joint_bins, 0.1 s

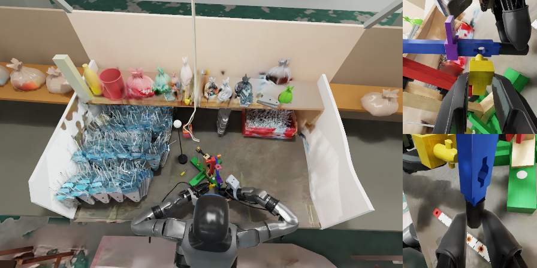R joints -48 -79 43 -34 90 35 12, 220 -43 84, 21 81 -55, 82 -45 -35, 15. L joints -12 63 -30 -43 13 3 -7, 228 19 125, 54 -83 -13, -46 -17 -87, 22. Camera -134 31 1120, 56 4 -83, 7 -100 1

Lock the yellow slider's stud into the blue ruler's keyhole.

128 128 128 128 128 128 128 0 128 128 128 128 128 128 128 0
